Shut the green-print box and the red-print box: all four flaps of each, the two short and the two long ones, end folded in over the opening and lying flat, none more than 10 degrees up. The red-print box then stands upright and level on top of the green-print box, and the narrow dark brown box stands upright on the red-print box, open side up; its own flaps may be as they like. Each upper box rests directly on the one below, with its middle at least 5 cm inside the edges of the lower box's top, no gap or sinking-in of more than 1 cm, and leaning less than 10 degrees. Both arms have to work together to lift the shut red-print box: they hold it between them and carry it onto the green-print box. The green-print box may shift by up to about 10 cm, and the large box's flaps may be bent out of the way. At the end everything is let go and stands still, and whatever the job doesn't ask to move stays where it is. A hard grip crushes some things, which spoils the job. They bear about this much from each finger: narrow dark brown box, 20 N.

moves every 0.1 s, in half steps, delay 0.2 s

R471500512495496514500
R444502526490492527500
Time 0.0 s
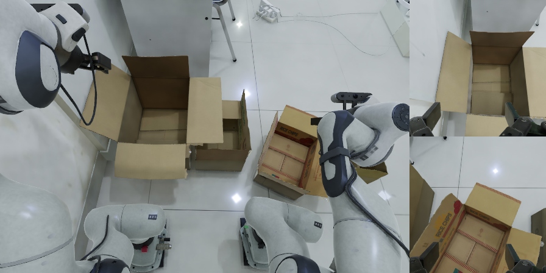C562 R624691368500587549600502498088e566634231 L427621366500587549600498503088e443629235

R444500528490492527500
R433494539489492533500
R427492543487492537500
R437492535487494533500
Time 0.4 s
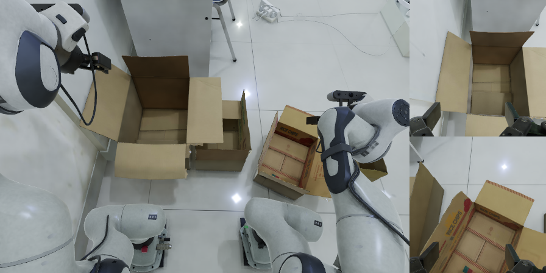C562 R618692370491588546600509502088e569632233 L427621366500587549600498503088e443629235

R431492539487494535500
R423492540487494539500
R431492535489494535500
R425492537487494535500
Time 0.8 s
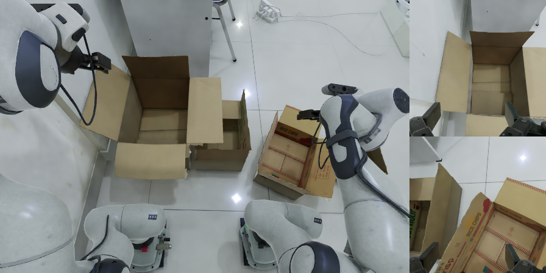C562 R608693375476588540597524505088e575629238 L427621366500587549600498503088e443629235

R419494538487494537500
R423492536487494535500
R419494538487494535500
R415494540487494537500
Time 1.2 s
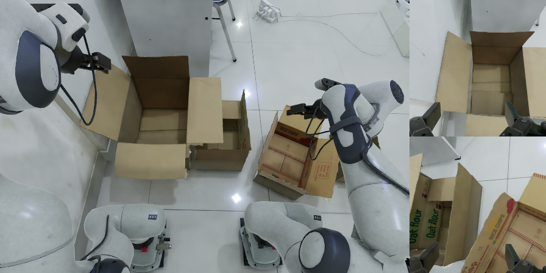C562 R597694379460585534591540507088e579626245 L427621366500587549600498503088e443629235

R419494538487494535500
R415496538487494535500
R413496538487494535500
R411496537489492535500
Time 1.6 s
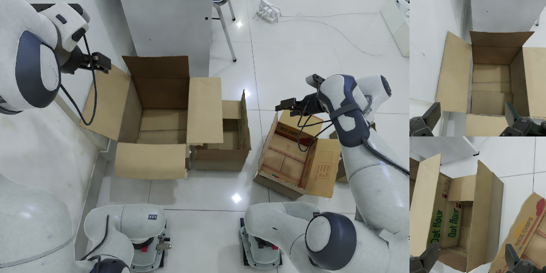C562 R585695384446579528584554508088e583623253 L427621366500587549600498503088e443629235

R409500537489492535500
R409504539491492535500
R411506537491492533500
R413510538494490532500
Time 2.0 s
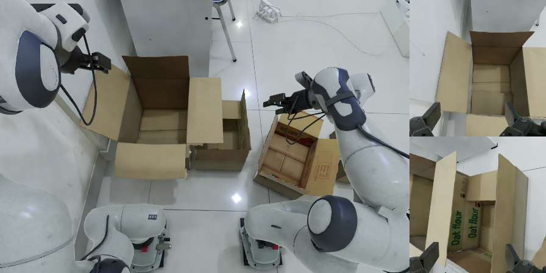C562 R572697389433571522574567507088e585621261 L427621366500587549600498503088e443629235

R411512537494490532500
R413514538494492530500
R413518538494492530500
R415518536494492528500
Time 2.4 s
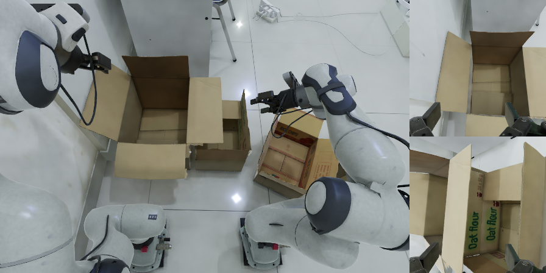C562 R558700393423561516563578506088e585619271 L427621366500587549600498503088e443629235

R421518534496492526500
R444510528499494520500
R452506526499496518500
R458500523499498516500
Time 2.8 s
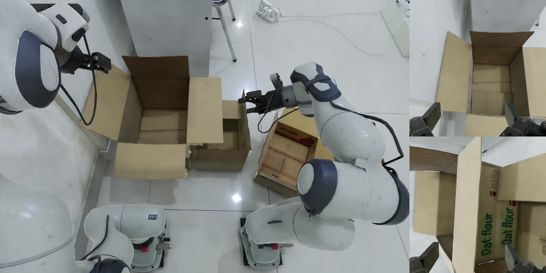C562 R545705396415552511553585504088e583619282 L427621366500587549600498503088e443629235

R460496521501498516500
R464496519501498514500
R469496518501498514500
R473494516501498512500
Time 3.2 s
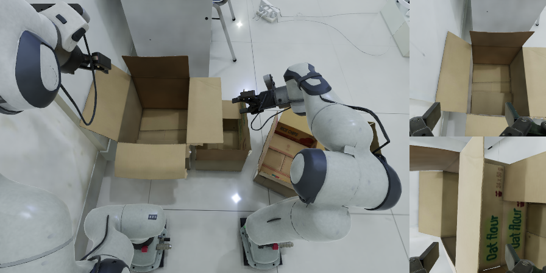C562 R539707399413548509548588503088e581619288 L427621366500587549600498503088e443629235

R475494516501498510500
R477494516503500510500
R477492516503500510500
R477492514503500510500
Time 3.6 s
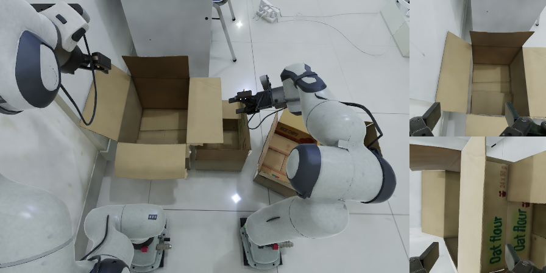C562 R536709400411545508545589503088e579619291 L427621366500587549600498503088e443629235

R483492513501498508500
R487490511501498508500
R489488511504500506500
R491486511504500506500
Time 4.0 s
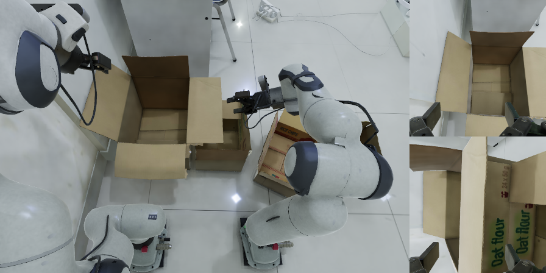C562 R534709400410543507544590503088e579619293 L427621366500587549600498503088e443629235

R491486509504500506500
R491486509504500506500
R493490508
R496494506
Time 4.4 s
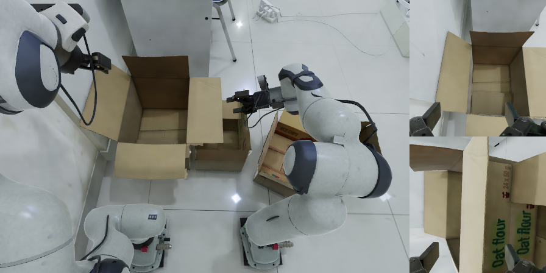C562 R533709401410542507543590503088e578619294 L427621366500587549600498503088e443629235

hold
hold
hold
hold
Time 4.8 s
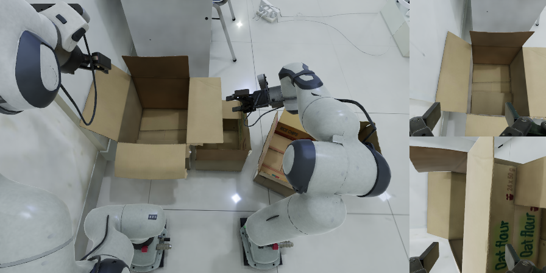C562 R533708402409541508541591504088e578619294 L427621366500587549600498503088e443629235

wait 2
R474512498499500508500
R448524498501500516500
R448530496499500514500
R440534494497500508500
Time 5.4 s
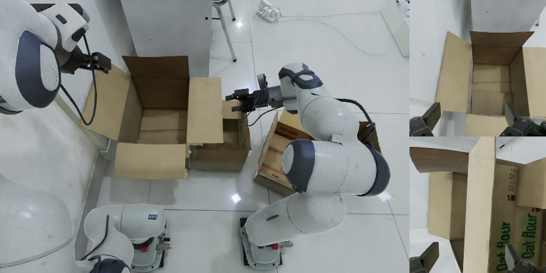C562 R531707402408538508539592505088e578620295 L427621366500587549600498503088e443629235

R436526493
R428512495
R424508494
R446508494
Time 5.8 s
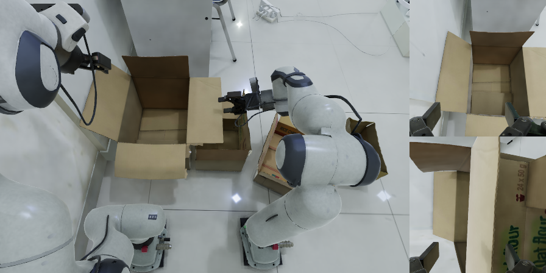C562 R522711402406533507533594504088e575620300 L427621366500587549600498503088e443629235

R470508494
R492476493500504494500
R502446496499506492500
R504430496499506492500
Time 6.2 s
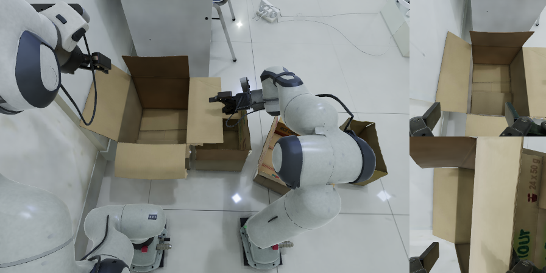C562 R514711402406533506533594505088e573620300 L427621366500587549600498503088e443629235

R495410492499504486500
R489404485498502480500
R487414483498502480500
R473420484498502474500
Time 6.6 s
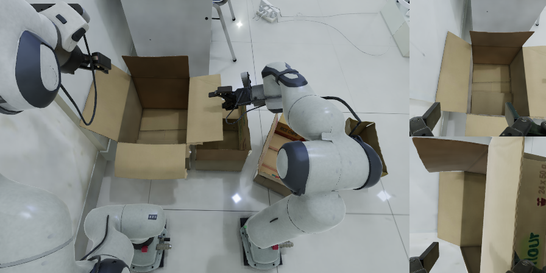C562 R513702404406534508534594505088e575619295 L427621366500587549600498503088e443629235

R461428485498502470500
R459440487498502470500
R447444490498504468500
R438450491499504466500
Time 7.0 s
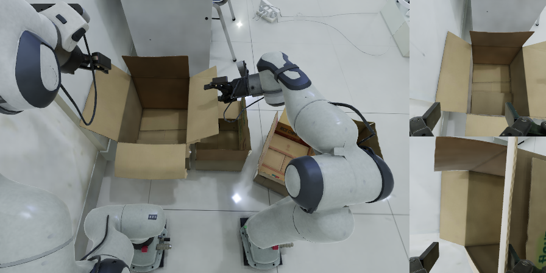C562 R508690403409542507542591505088e577618287 L427621366500587549600498503088e443629235

R444460494499504466500
R436466495499504464500
R432470497501506462500
R438476499501506466500
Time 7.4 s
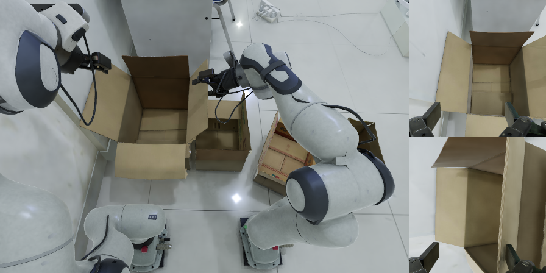C562 R498683402416553506554584504088e577618284 L427621366500587549600498503088e443629235

R430486503502506468500
R427496507502506468500
R435504513502506470500
R427512517502506470500
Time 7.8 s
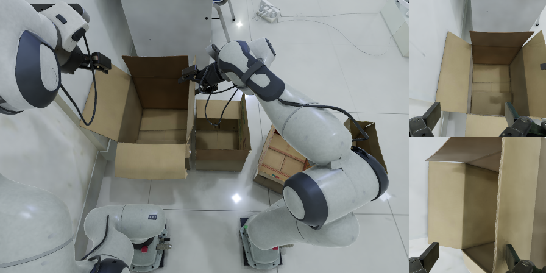C562 R486679400424565506565576503088e574618283 L427621366500587549600498503088e443629235

R420518520502506470500
R428518521502506474500
R426526521504506474500
R428536523504506476500
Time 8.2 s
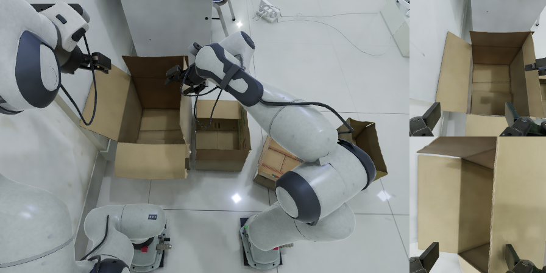C562 R474681400432573506574568503088e570618287 L427621366500587549600498503088e443629235

R440532522504508478500
R442542522505508480500 L517516519495514508460
R442550522505506480500 L533532539493528516460
R460538521505506484500 L533530539493528514460
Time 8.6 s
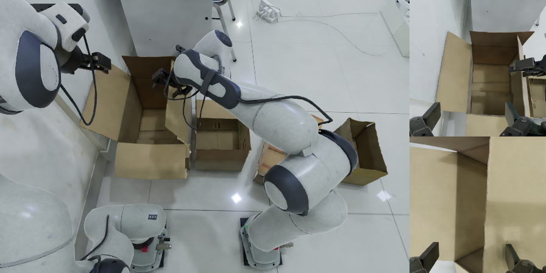C562 R463686400440579505580560502088e564619293 L427621366500587549600498503087e443629236

R505514518507504486500 L537532545493528516460
R551488518509504487500 L537530543495528516460
R589470517509504485500 L537530543495532518460
R583466510509504487500 L528522532497524514471
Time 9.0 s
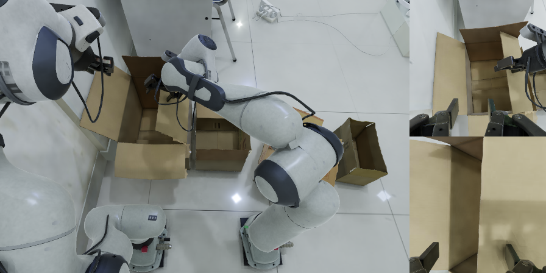C562 R457693401444583505583556502088e560621297 L432626370501589545599503490037e442628238

R594466497507502486500 L528524530497526516485
R601468490507502484500 L532526530497528516500
R614474482505502482500 L538530533497532518500
R596480483505502486500 L530524528497524514500
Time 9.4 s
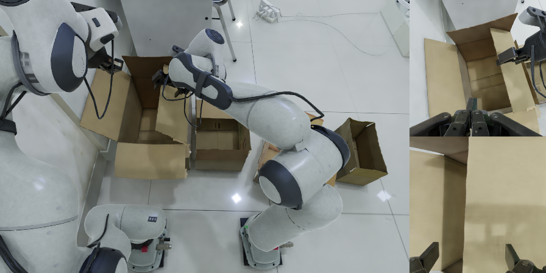C562 R467690404448585507585552503088e562620295 L437630375503591541597508477001e440626242

R600484481505502486500 L534528529497526514500
R606490480505500484500 L536530529497528516500
R616492479505500482500 L544534529495532518500
R598492481505500486500 L534526523497524514500
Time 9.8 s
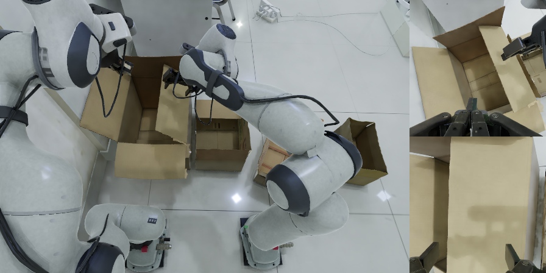C562 R478688403451587507587549502088e566619291 L443635379503592538592512464001e439625245

R600494477501502486500 L540528523497526514500
R602500474497504486500 L545532521497528514500
R615504470493504483500 L553538522495532514500
R594504477495504486500 L541530517497526512500
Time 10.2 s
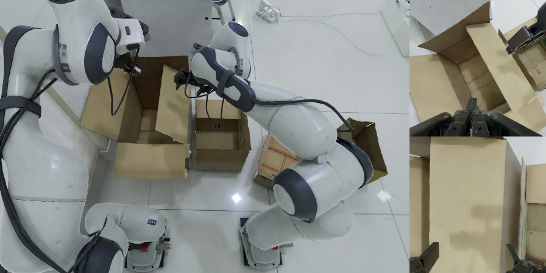C562 R490687401455589506589545501088e570618287 L449639381503594535586515451001e438624248

R596506475491506485500 L549534516497528512500
R598510471485508485500 L557538514495530512500
R607514466479510482500 L569546511495534514500
R607514466475512482500 L580548504495532512500
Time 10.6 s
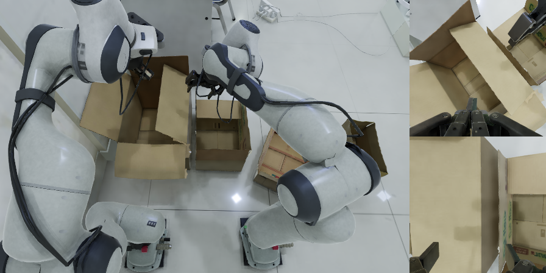C562 R501689398459591500591541496088e572618285 L457645383504595531578516440001e438622251

R603512470475514480500 L584546498495530510500
R594510471475516480500 L587544492495530508500
R574506481481514483500 L565530493498522506500
R569510485481514481500 L567526489498520504500
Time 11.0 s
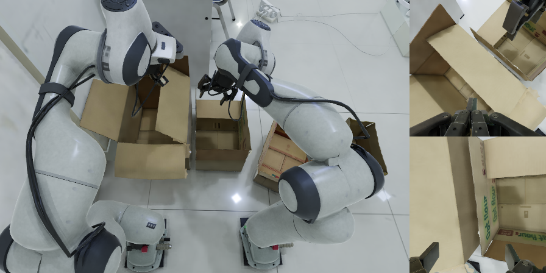C562 R514692393463592488592536488088e573618286 L468652383504596526567517428001e438622253

R571514485477514480500 L571526483496520502500
R577518484474514478500 L584530478496522500500
R567516491479512480500 L572524481496518498500
R569518491480514478500 L576526478496518498500
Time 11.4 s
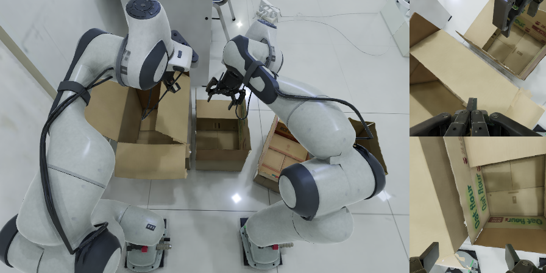C562 R522694388466591478593530480088e573618287 L478657381503597523560517421001e438621255

R573520485478514478500 L580528474496518496500
R580520478476514476500 L591532469496520496500
R569516485481512481500 L576526474496516496500
R574518481480512478500 L574530469496516496500
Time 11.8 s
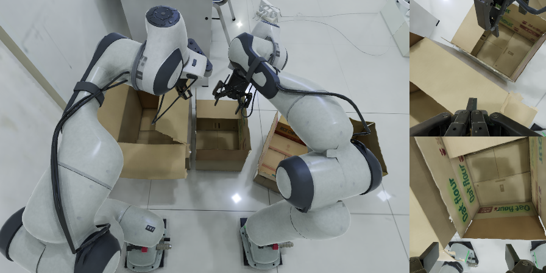C562 R529697385469590468593523472088e573619290 L488661377504598520553515417001e438621255

R580522476478512478500 L577532468494516496500
R589526469474514476500 L585538462494518494500
R576520478482512479500 L570530469496514494500
R578524474484510479500 L569538467496516494500
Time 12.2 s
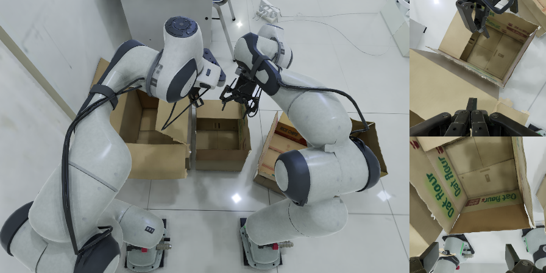C562 R537700380472586459593514466088e573619293 L498666373505598518546513412001e438621256

R583526466484510479500 L567544463494518496500
R590530455484510479500 L571552457494522496500
R577526460487508481500 L559544464496518496500
R578528454491506483500 L553552466496520494500
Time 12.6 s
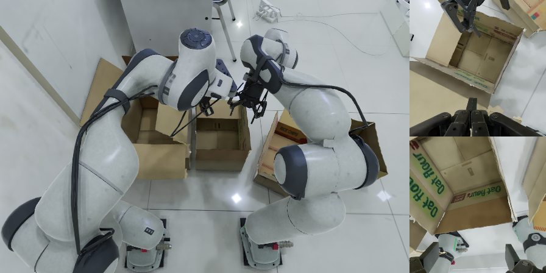C562 R546704376474583451592506462088e573619295 L507672368507599515539511409001e438621256

R580528448495504486500 L547562465494522494500
R587530438499502486500 L547572461494524494500
R574522443501502490500 L539560467496520496500
R573520435505500492500 L537566467496520496500
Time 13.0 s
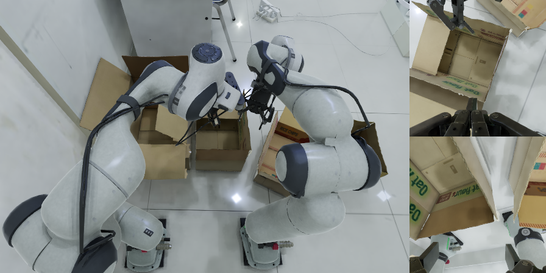C562 R555708371476581446591499459088e574619295 L514680363508599512531509405001e438621257

R573522431507500492500 L535570466496520494500
R578526424509498491500 L537580463496522494500
R565524437511498491500 L530566470496518494500
R563526433513498493500 L528568468496518496500
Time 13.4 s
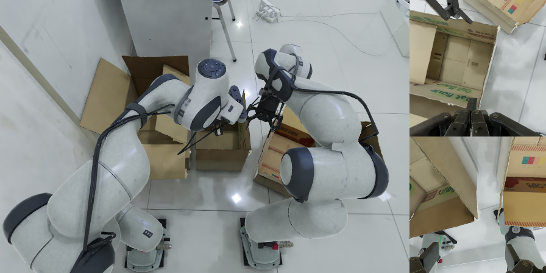C562 R563711364476579444591498458088e576619290 L518690359509599509522507403001e437621257

R564528429513498493500 L526572468496518494500
R568532419513498491500 L529582466496520494500
R559528432511500491500 L524568472498516494500
R558528428513500491500 L520572471498516494500
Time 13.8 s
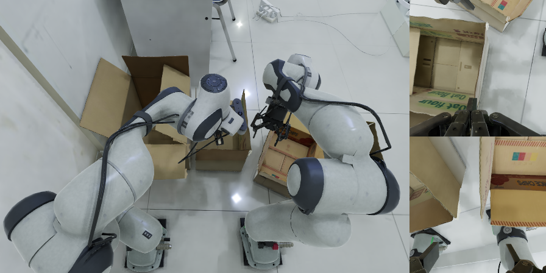C562 R570715355476579444591498458088e579618283 L521701355510599507513505401001e437621257

R558528426513498491500 L518574469498516494500
R562532418515498491500 L518582467496518494500
R553528432515498491500 L516568471496514496500
R552530428517498493500 L516542479498510496500
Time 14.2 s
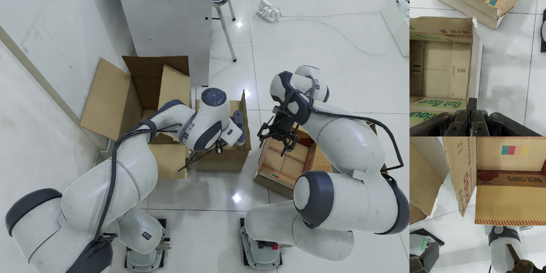C562 R577718345476580445590498457088e580618274 L522713351511599505506505400001e436620258

R554530424517498491500 L515518489498506496500
R556532420517498491500 L515502493500504494500
R549528433517500491500 L515496493500502494500
R543528439517500491500 L515496493500502494500
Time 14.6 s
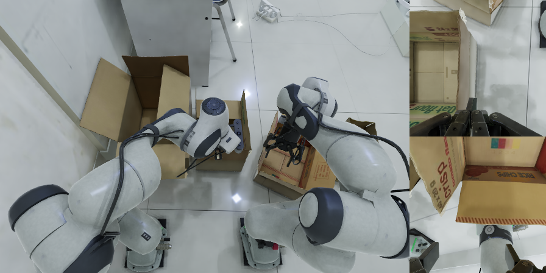C562 R582721335475581446590499457088e582620264 L522720349511599504502504400001e437620260

R540526447517498491500 L513496493498502494500
R538524453517498489500 L511498493
R537522459515498489500 L504498494
R533520464515498489500
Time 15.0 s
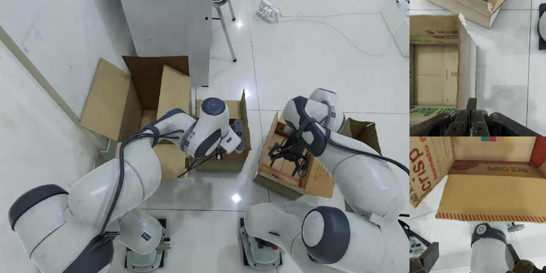C562 R586724327474582448590501456088e582622255 L524720349513599504501503400001e437620260

R532518470513498489500
R530518476513498489500
R530518478513498489500
R530518478513498489500
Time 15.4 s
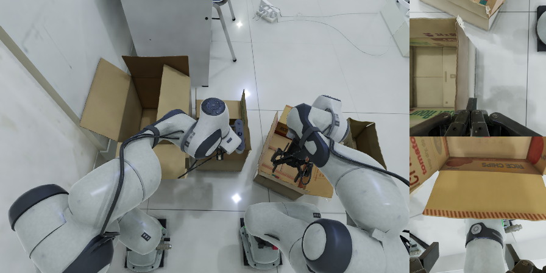C562 R588725322474583450590501456088e581624249 L524720348514599503501503400001e437620260

R532516478513498489500
R529514482513498489500
R527512488513498489500
R525512492511498489500
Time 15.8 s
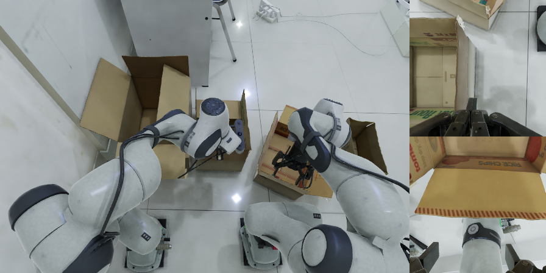C562 R589726320474583451590502456088e581625246 L524720348514599503501503400001e437620260

R522510496511498489500
R522512496511498489500
R518508495509498491500
R510504497506500494500
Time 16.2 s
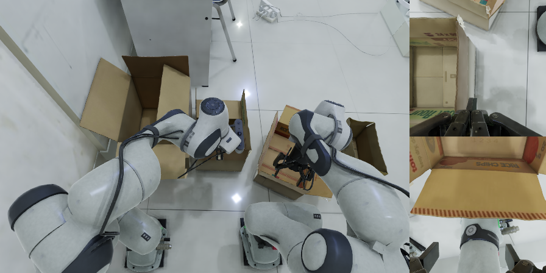C562 R590727319476584452590501457088e580626244 L524720348514599503501503400001e437620260

R504500498
hold
hold
hold
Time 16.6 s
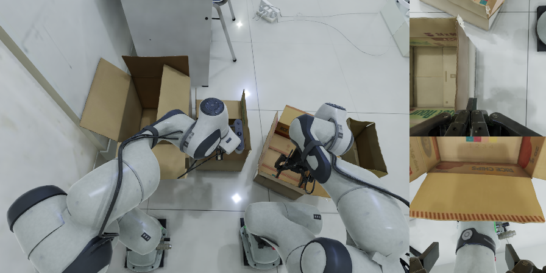C562 R592728318478587455590501457088e580628240 L524720348514599503501503400001e436620259

hold
hold
R495528490 L504530504
R490556479 L508560507
R490556477 L508562507
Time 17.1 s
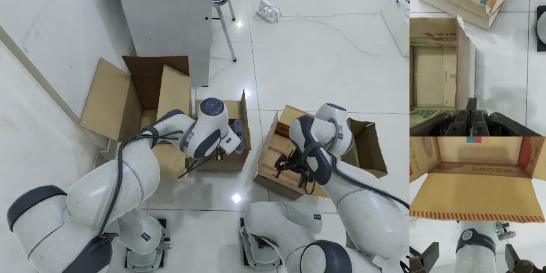C562 R592728318478587456590501457088e579628240 L524720348514599503501503400001e436620259

R486570469 L514582507
R486574467 L519592509
R490560473 L521576510
R507540509500502500500 L518558533
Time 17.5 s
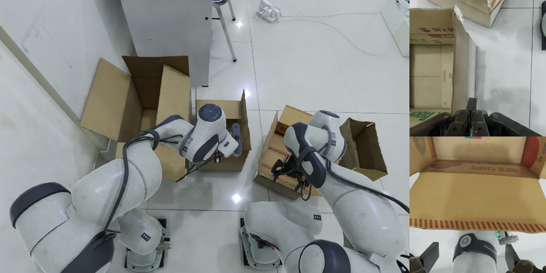C562 R590736315479587455591500458088e579628239 L523727348515599504501504400001e437620261

R525520544 L516536559
R537506565502502500500 L513522573
R546506578502502498500 L509522591
R552508588504500498500 L507530601
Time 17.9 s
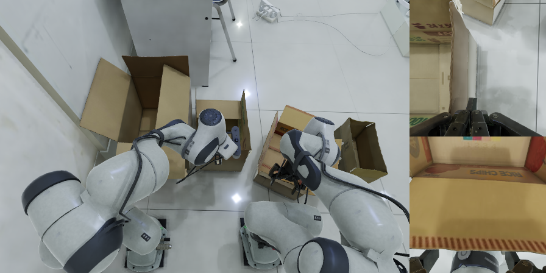C562 R590743316480588458590500457088e578627241 L524735351515599504501504400001e441618267

R548510586506498498500 L507534599
R544522582512498495500 L507558595500504506500
R542532579521498492500 L507576589500504506500
R533532565521498492500 L506576575500504506500
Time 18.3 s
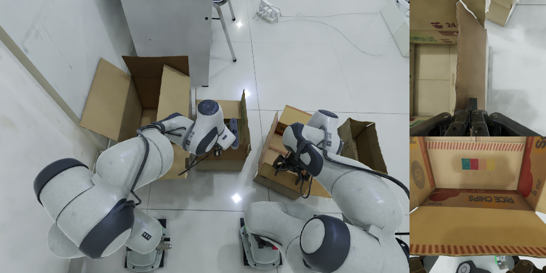C562 R597744327483591463590499456088e580623250 L524737361517599504502503400001e446618275

R532546555525498490500 L507588563500502506500
R530562550531498488500 L506594557500502506500
R522556534525498492500 L507576547502504506500
R518568521512500495500 L505566536502504506500
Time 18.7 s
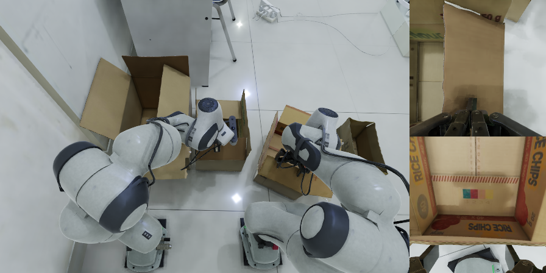C562 R602749338489596475590499457088e580622255 L524746369517599503502503400001e451619285

R519578517 L504554530502504506500
R523574516 L502542526500504506500
R521572508 L502536522
R516566503494498502500 L502536522
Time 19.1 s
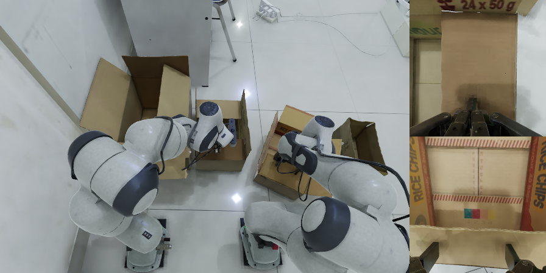C562 R604757343493599486590500457088e581621258 L525755371516599503502503400001e455620292

R510550503 L507504535501502512500
R506538502 L513472547503502518500
R502526504 L516454553500500522500
R503496508500500506460 L533464569499498516500
